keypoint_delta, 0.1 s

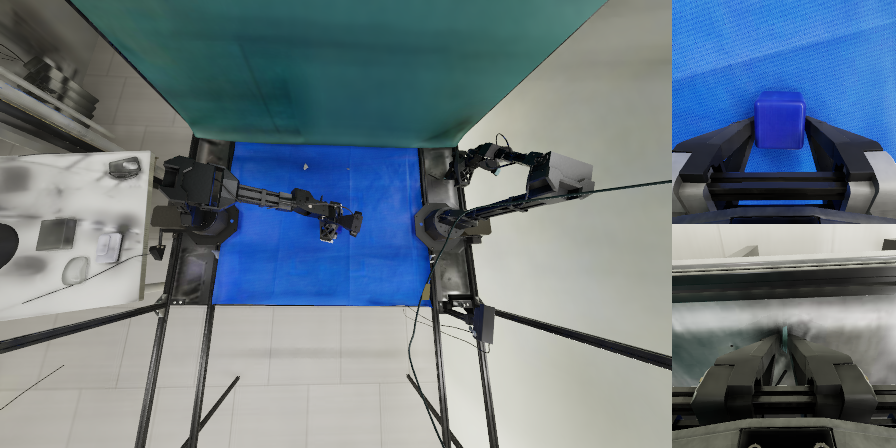R 552 771 385, 1 100 1, -5 1 -100, 4. L 33 763 147, 23 97 -6, -25 0 -97, 39. Camera 786, 5 98 20, 100 -5 0

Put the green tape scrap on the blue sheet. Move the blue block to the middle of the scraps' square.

R501467501500500496500501505 L501461500505500507501499493
